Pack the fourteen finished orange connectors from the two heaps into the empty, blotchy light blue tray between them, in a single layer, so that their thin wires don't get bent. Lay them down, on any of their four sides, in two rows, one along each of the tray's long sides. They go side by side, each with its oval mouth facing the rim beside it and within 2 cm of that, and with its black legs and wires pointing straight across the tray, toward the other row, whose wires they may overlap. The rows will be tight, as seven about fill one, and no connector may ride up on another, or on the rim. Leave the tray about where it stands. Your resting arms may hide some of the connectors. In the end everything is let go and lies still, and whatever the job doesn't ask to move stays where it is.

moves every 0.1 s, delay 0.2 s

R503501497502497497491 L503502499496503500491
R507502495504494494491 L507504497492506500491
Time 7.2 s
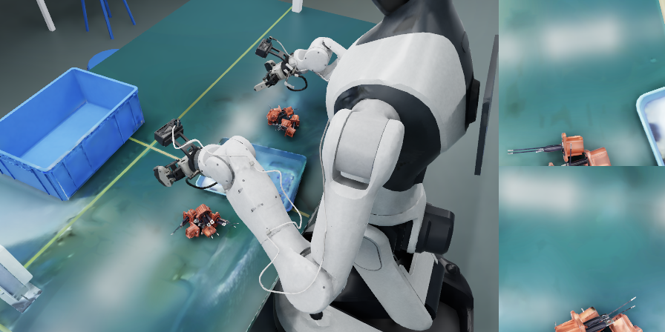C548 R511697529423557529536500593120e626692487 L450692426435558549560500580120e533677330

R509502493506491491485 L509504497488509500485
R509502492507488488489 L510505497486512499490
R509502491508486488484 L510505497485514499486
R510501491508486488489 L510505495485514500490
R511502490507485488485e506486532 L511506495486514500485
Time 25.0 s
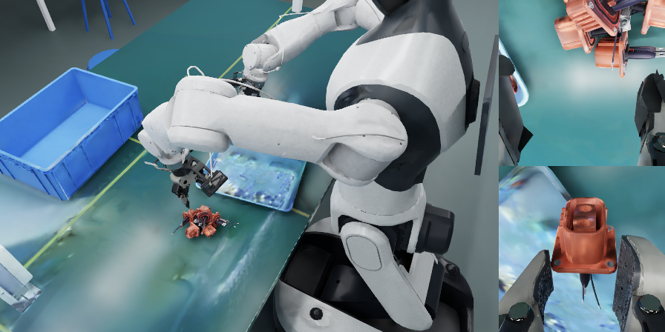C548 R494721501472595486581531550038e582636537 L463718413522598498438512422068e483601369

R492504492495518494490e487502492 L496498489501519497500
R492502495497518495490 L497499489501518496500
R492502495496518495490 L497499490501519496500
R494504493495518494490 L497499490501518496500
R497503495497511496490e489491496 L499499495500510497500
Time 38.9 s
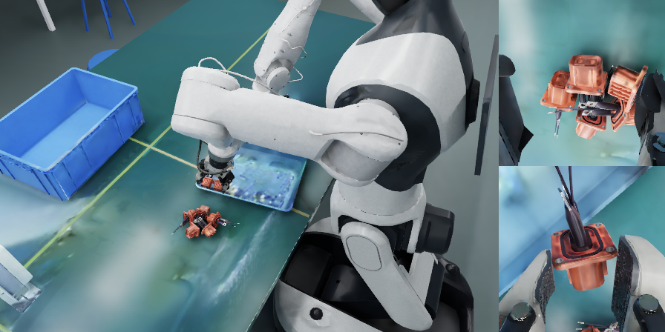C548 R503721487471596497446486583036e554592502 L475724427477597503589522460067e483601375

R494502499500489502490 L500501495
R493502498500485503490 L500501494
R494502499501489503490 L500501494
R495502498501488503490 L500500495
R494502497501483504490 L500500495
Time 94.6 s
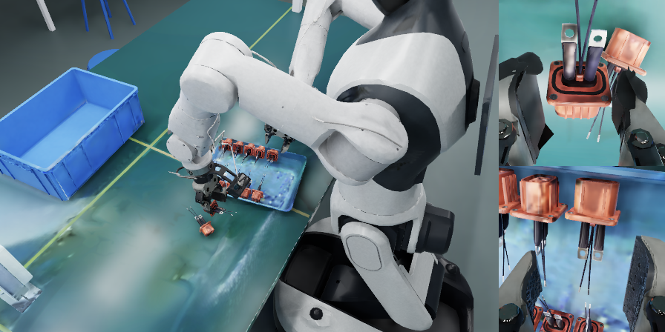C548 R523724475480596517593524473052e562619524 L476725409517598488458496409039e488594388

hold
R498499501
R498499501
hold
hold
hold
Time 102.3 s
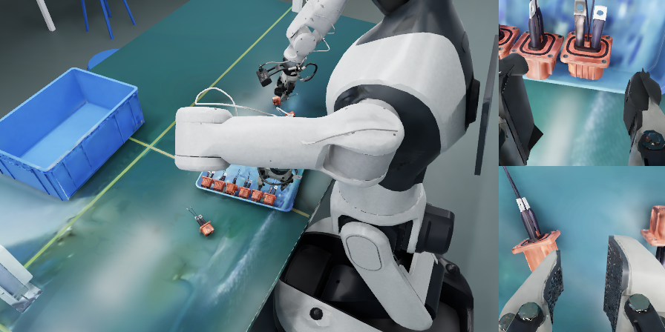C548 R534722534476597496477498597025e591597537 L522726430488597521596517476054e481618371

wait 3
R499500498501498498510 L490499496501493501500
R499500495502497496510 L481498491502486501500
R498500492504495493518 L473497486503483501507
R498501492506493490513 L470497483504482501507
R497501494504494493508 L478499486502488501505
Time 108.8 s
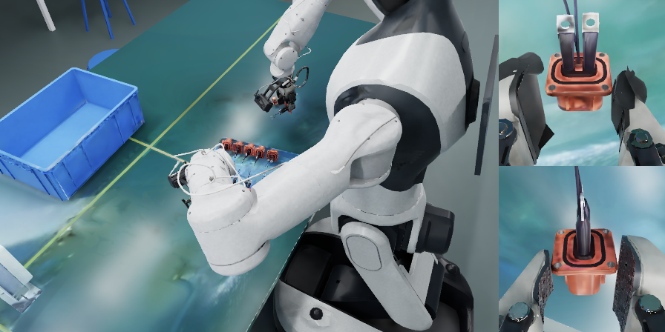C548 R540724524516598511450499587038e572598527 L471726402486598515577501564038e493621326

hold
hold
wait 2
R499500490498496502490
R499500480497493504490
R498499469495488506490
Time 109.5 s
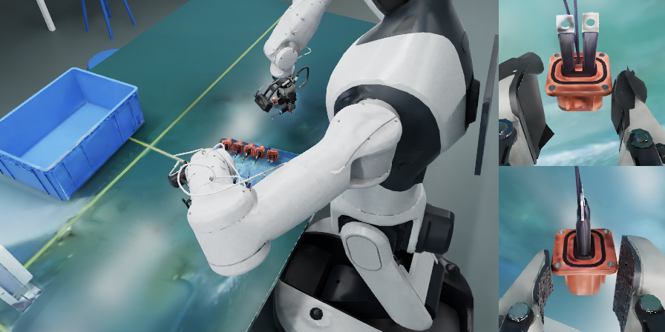C548 R540724523515598511448499586038e572598527 L471725402486598515577502564038e493621326

R497499465494485508490
R499499475496490505490
R499499475497490505490
R496499469496487508490e504501503
R499499473496489505490e504502504
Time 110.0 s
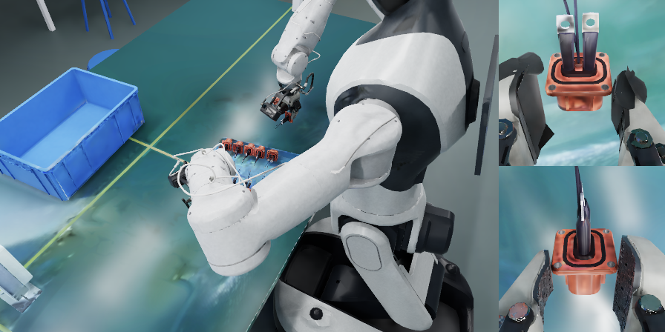C548 R539724510504600506434499575038e573596527 L471725402486598515577502564039e493621326

R500499473497490505490
R498499467497487508490
R500500472497489506490
R501500473498489505490
R498500468498486508490
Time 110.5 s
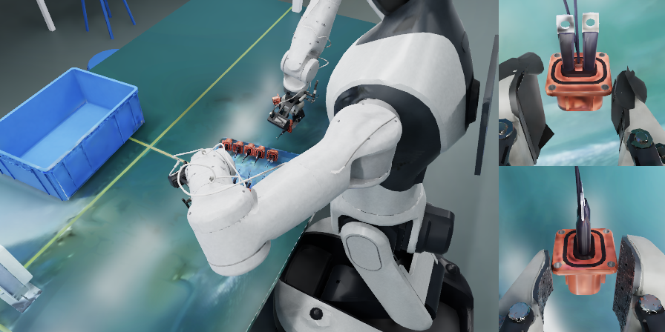C548 R539724495490600499419493558038e573597527 L472725402486598515577502564039e493621326

R501500472497489506490e496505500
R502500475498490505490e496507500
R499500474499490506490
R501500472499489506490
R501501484499494503490
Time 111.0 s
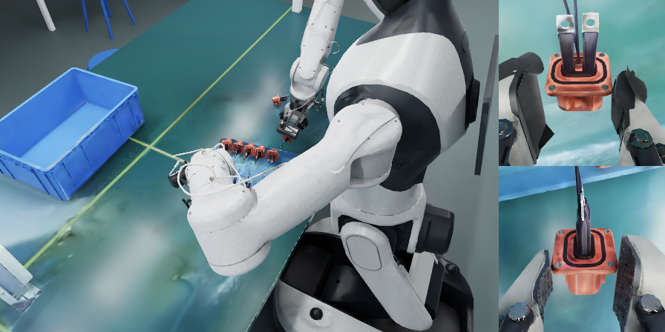C548 R538724482479598494411483542038e570598526 L472725402486598515577502564039e493621326

R502501487499497501490
R499500487500497502490
R500500486500496502490
R501500489500497501490
R501500491
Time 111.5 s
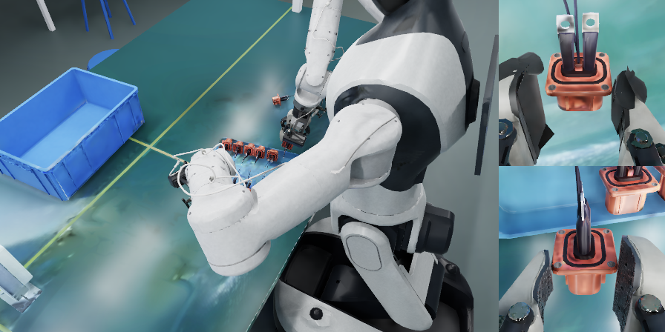C548 R537724475474596492409479535038e566600523 L471725402486598515577502564039e493621326

R500500492500498501490
R500501492
R500501492500498501490
R500500493
R501500496e500504502
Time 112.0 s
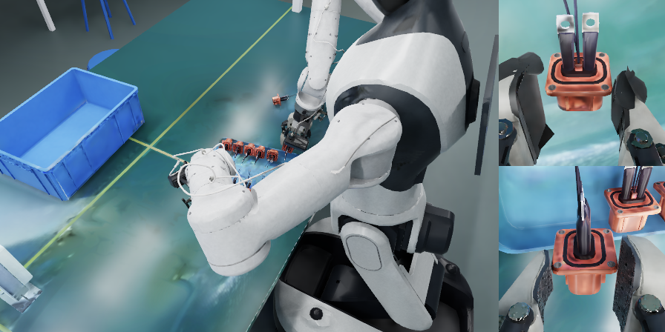C548 R537724471473596491408477532038e564601522 L471725402486598515577502564039e493621326

Re501503503
hold
hold
hold
R496511499
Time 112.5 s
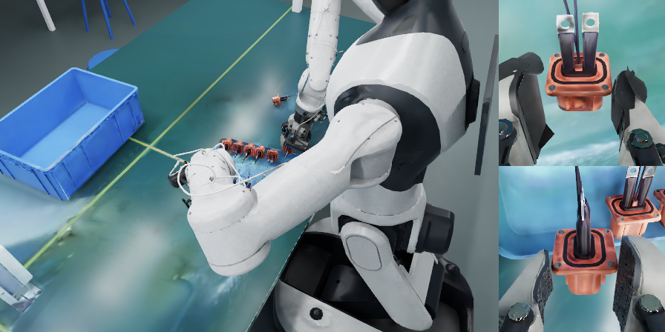C548 R537724470472596491408476532038e563602521 L471725402486598515577502564039e493621326

R491521499
R492525500
R497524500
R500519500
R500514500
R499507501501500500514
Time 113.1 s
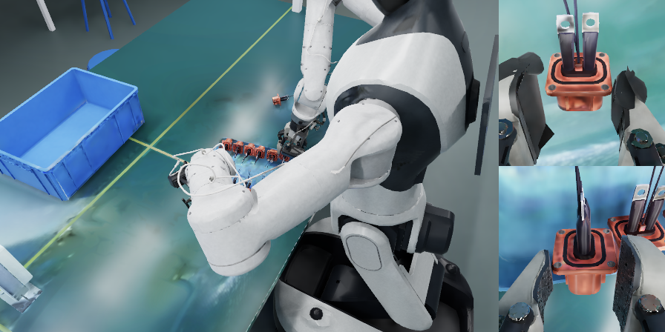C548 R535733469473596491408477532038e560609520 L471725402486598515577502564039e493621326

R499502501501500500506
Re502502503
Re502502503
hold
hold
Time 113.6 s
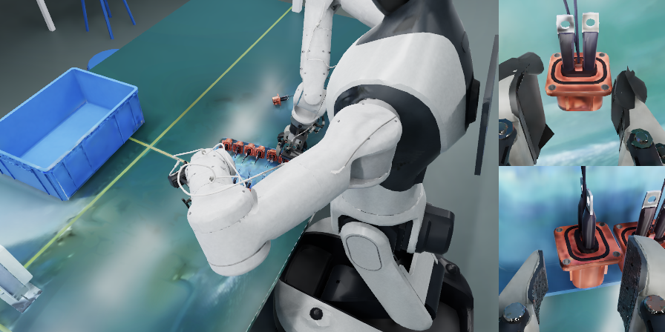C548 R535735470473596492408477531045e559611520 L471725402486598515577502564039e493621326

hold
R500487502 L509500503500502501490
R500474504 L518500506500505501490
R496474518499505499505 L525501508500509501490
R494482530498509498505 L526501509499511501490
R493487532498510498500 L525501508499510501490
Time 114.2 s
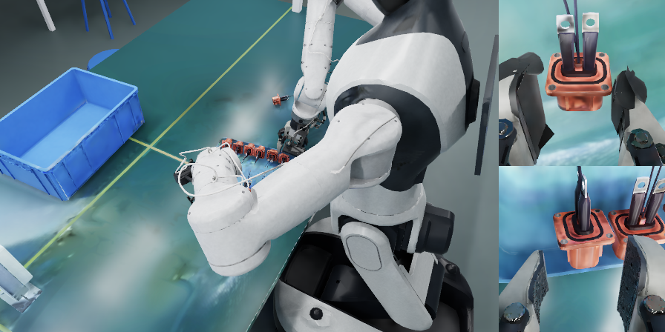C548 R535730471474596492408478532045e562608522 L475725403485598515580503560039e493621326

R493492533499512497507e526496520 L524500508499511501490
R493495536499514497507e526500520 L526500509499514501490
R493497535498513497505 L525500509500514501490
R494497535498513497508 L525501508500513502490
R493496537499514497507 L526501509499514502490
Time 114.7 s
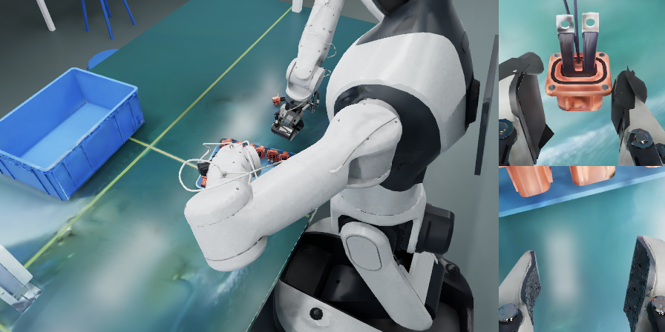C548 R533725488479598493416486552055e575603531 L489725408485597518591506540039e492621329

R494497535499513497500 L526500509499513502490
R494497536500513497507 L525500508499513502490e496506508
R495497538500514496506 L527501508499514502490e495507509
R494497536500513497500e516506509 L527501509500513501490
R494497536500514497500e515508509 L526500509500514502490
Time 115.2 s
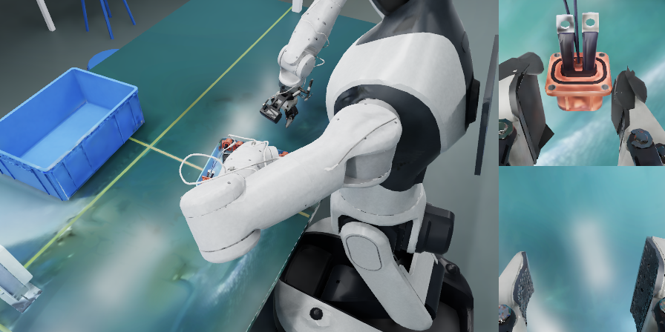C548 R531724503484599495428492569064e582603535 L499725411485597520597511520039e490622333

R495498535499515497500 L527501508499514502490
R495498534499513497500 L526501507499513502490
R495498534500513497500 L525501507499513502490
R495498536500514496500 L527501507499514503490
R496498534500513497500 L526500508499514503490
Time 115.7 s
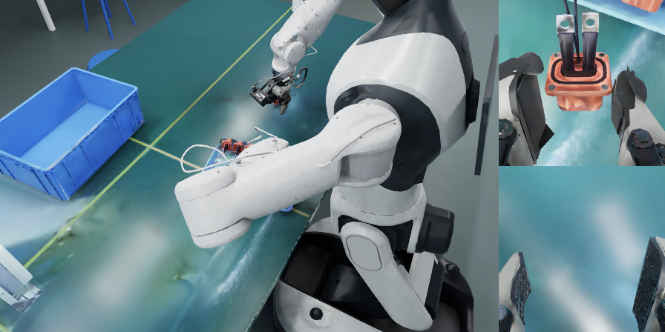C548 R528723521489599497446497584066e587605538 L511725415485596523599516497039e486624340

R495498535501513497500 L527501507499512502490
R497498534501513496500 L525501508499511502490e495510522
R496498532501512497500e501511503 L525501506499510501490e496510520
R497499520500507498500e503510503 L516500505500506500490
R498500515499505499500 L512500504500503500490
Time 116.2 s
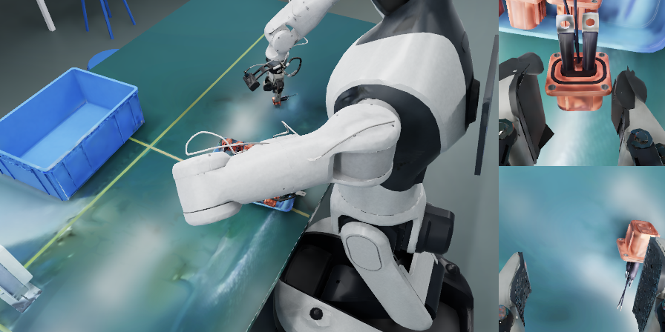C548 R526721539495600500468499595066e587607538 L524725419485596525594521475039e483627352

R499500515500505499500 L512501503500502501490
R499500517501505499500 L513500504
R499500513500504499500 L511500503500502500490
R499500510500503499500 L509500503
R499500508 L507500502
